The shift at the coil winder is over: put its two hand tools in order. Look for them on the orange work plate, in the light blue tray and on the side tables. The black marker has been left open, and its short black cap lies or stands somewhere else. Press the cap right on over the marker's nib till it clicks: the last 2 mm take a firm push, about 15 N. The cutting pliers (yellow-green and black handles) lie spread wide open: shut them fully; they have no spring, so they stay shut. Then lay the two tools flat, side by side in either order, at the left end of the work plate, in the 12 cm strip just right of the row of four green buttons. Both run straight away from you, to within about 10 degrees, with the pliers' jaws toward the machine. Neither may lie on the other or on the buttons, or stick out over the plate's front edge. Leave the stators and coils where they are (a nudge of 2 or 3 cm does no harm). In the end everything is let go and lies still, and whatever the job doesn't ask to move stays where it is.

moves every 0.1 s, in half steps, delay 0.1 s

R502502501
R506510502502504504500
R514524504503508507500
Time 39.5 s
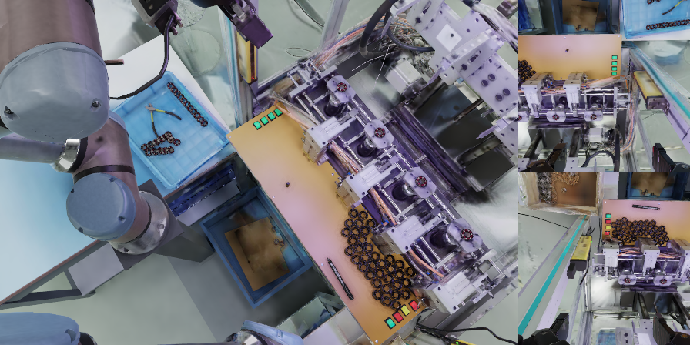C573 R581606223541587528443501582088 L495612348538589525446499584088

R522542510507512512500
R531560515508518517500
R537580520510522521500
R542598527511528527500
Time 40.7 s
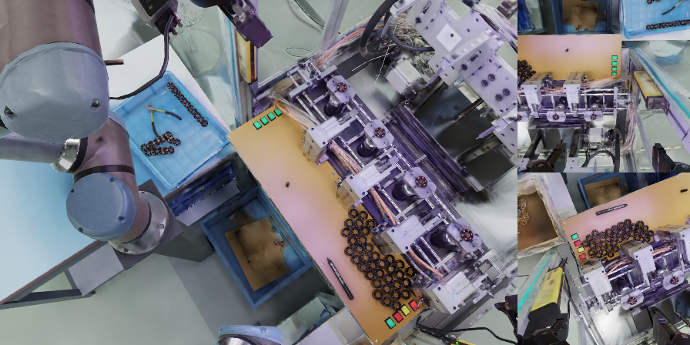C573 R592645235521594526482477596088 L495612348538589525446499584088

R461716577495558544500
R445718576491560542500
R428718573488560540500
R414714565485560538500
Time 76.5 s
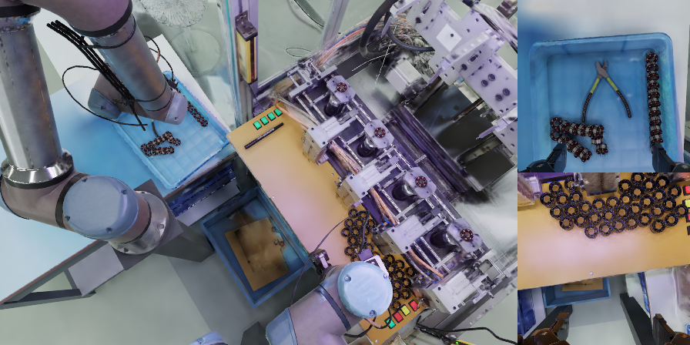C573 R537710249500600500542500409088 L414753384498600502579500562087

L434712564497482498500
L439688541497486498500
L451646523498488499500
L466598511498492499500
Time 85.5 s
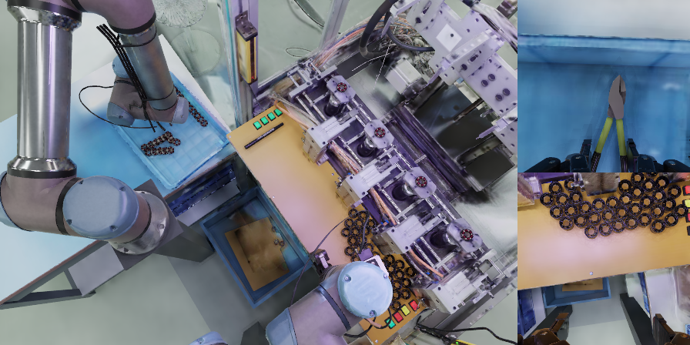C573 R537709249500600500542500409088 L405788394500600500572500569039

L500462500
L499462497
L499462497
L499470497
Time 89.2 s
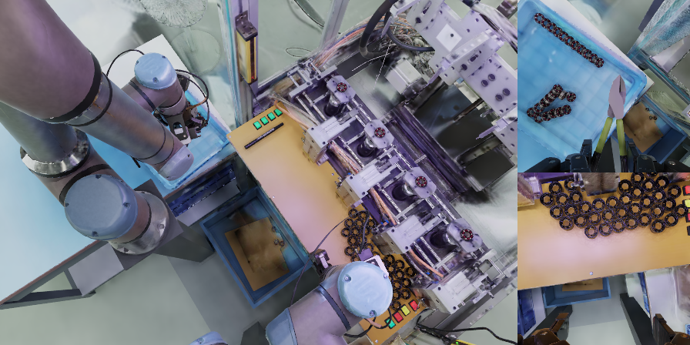C573 R537709249500600500542500409088 L447732353500600500597500474039

L720498479500570500490
L741496450500576500490
L741496424500578500490
L690496433500560500490
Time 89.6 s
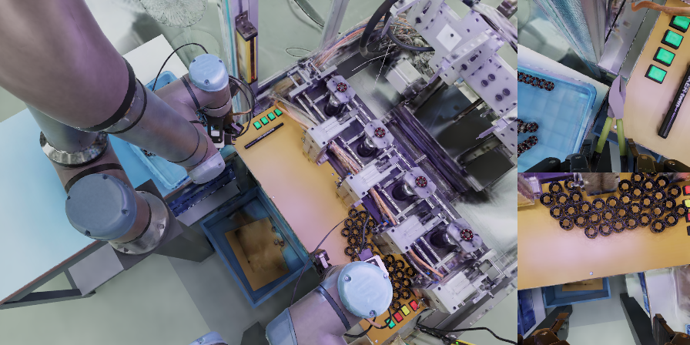C573 R537709249500600500542500409088 L475731351500600500584500445039

L679496421500558500490
L637498430500544500490
L596498448500532500490
L561500466500520500490
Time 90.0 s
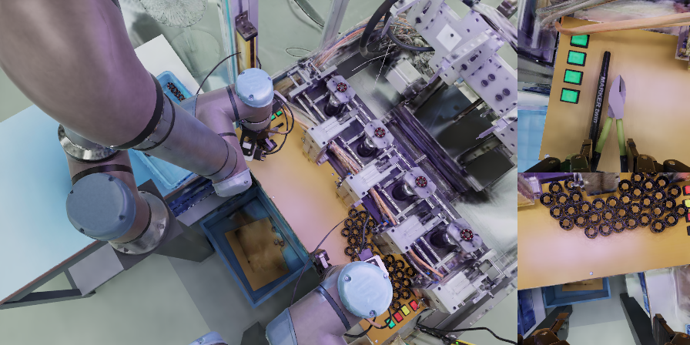C573 R537709249500600500542500409088 L497731342500600500567500426039

L534500481500510500490
L515502491
L508502496
L503502499
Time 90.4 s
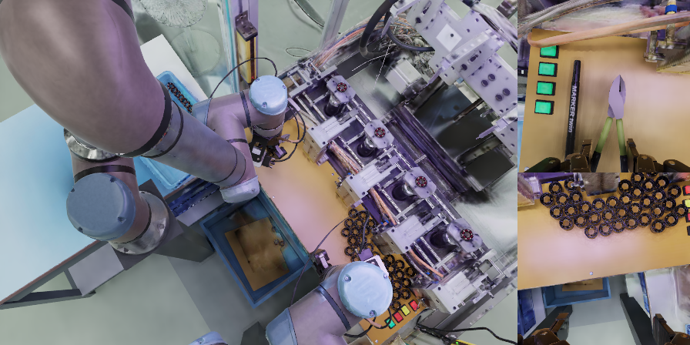C573 R537709249500600500542500409088 L503731339500600500562500422039

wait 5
L506506506
L512512508
L517518511
L520522513
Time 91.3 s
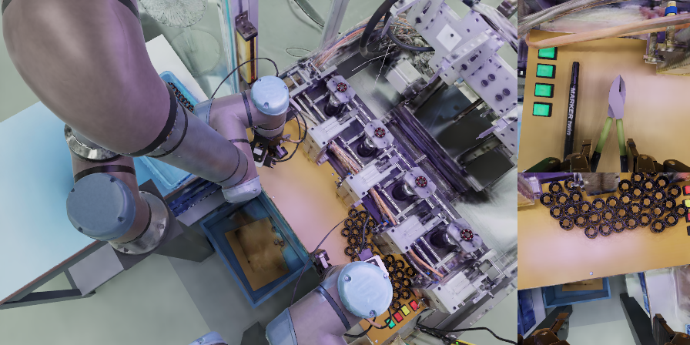C573 R537709249500600500542500409088 L504731339500600500563500422039

L522524514
L522524514
L522526514
L520528513
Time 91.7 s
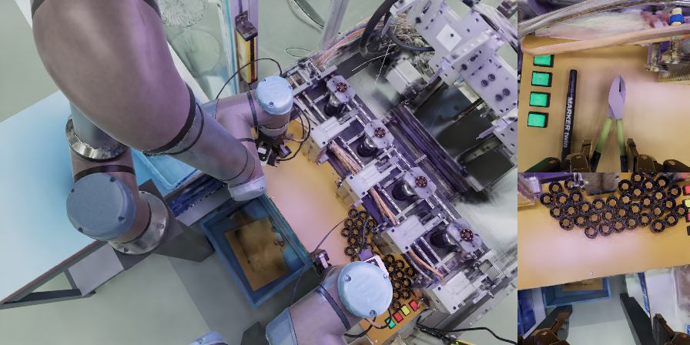C573 R537709249500600500542500409088 L506734341500600500563500422039

L515530510
L512532508
L507530504
L503528502
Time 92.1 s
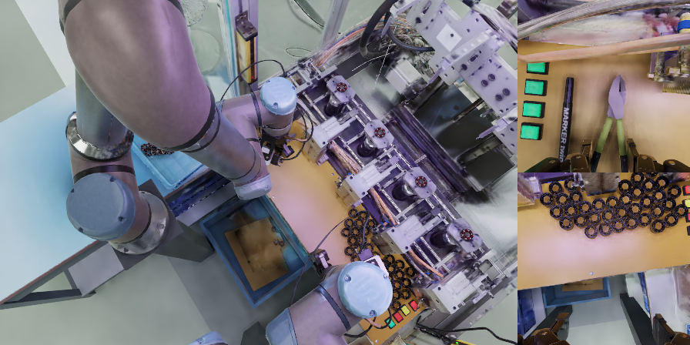C573 R537709249500600500542500409088 L508738343500600500563500422039

L502520501
L500514500
L500508500
L500504500
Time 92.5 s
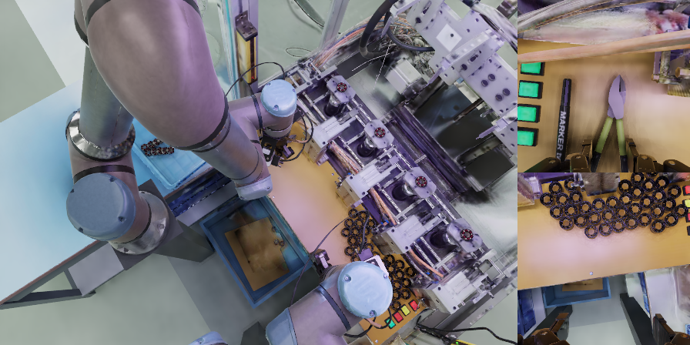C573 R537709249500600500542500409088 L509740343500600500563500422039

L500500500500502500514
L500498500500502500513
L500498500500502500513
L500496500500500500513
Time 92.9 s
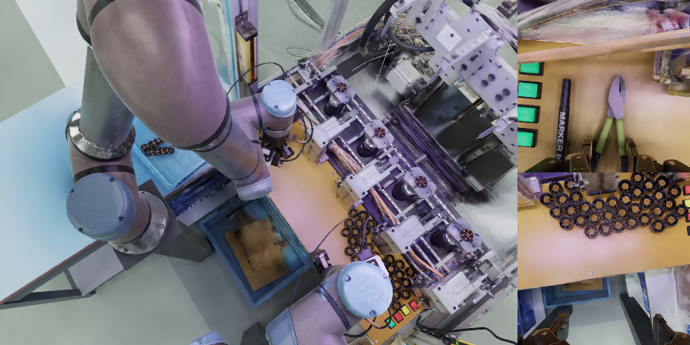C573 R537709249500600500542500409088 L509741343500600500562500422039

L500486500500500500513
L500476500
L498468499500500500505
L497464498500500500505
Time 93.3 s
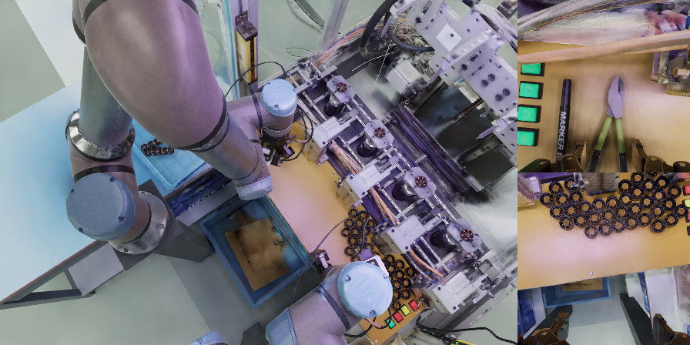C573 R537709249500600500542500409088 L509739343500600500562500422052

L495462497500500500513
L492462495500500500513
L490460493500500500518
L490460493500500500516
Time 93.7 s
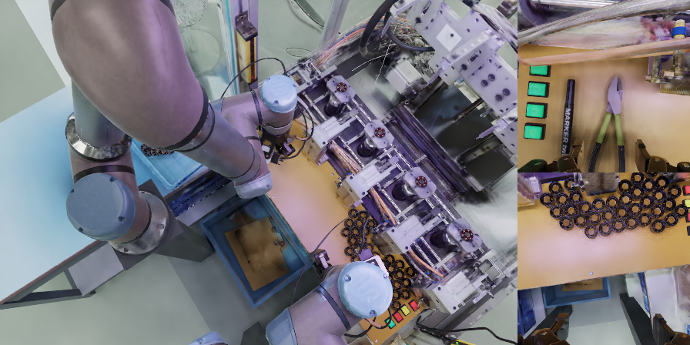C573 R537709249500600500542500409088 L508735343500600500562500422059

L490460493500500500519
L490462493499500502516
L490462493499500502519
L491462492499500502516
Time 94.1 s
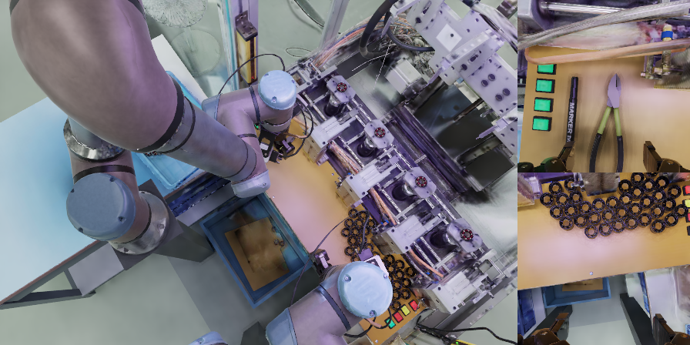C573 R537709249500600500542500409088 L507730342500600500562500422074

L493470493500500500511
L494480494500498500508
L495488497
L497494498
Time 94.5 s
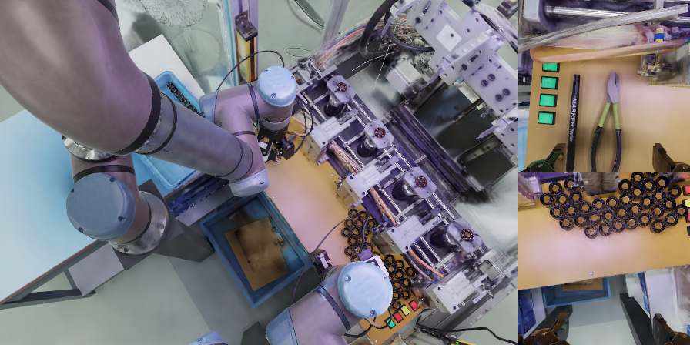C573 R537709249500600500542500409088 L507726341500600500562500422088

hold
hold
hold
hold
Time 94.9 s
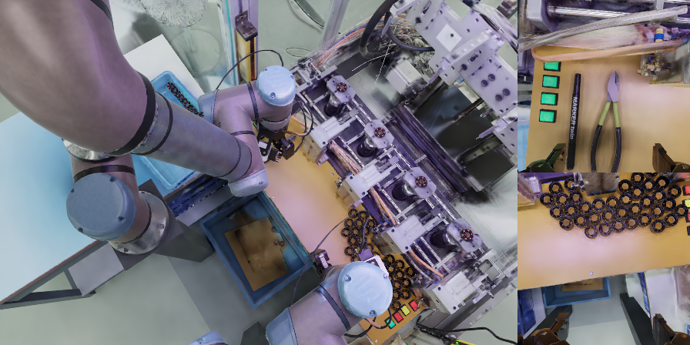C573 R537709249500600500542500409088 L506726341500600500563500422088

hold
hold
hold
hold
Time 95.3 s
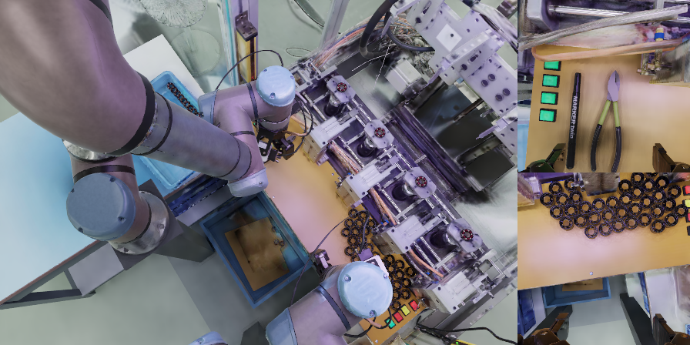C573 R537709249500600500542500409088 L506726341500600500563500422088

hold
hold
hold
hold
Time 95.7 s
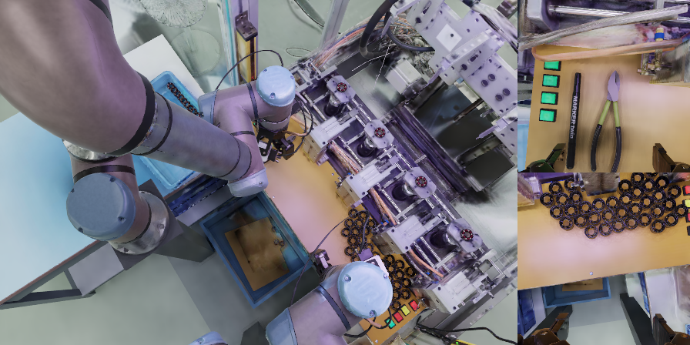C573 R537709249500600500542500409088 L506726341500600500563500422088

hold
hold
hold
hold
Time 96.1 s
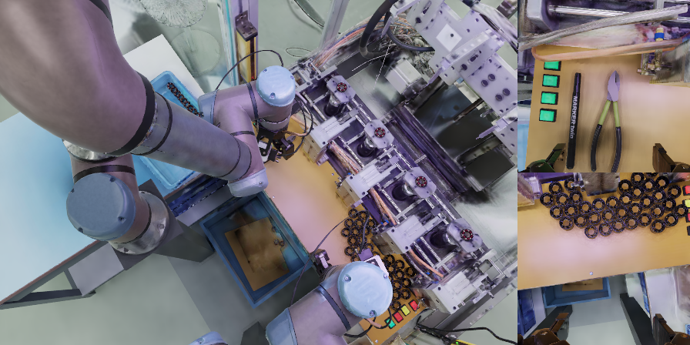C573 R537709249500600500542500409088 L506726341500600500563500422088

done
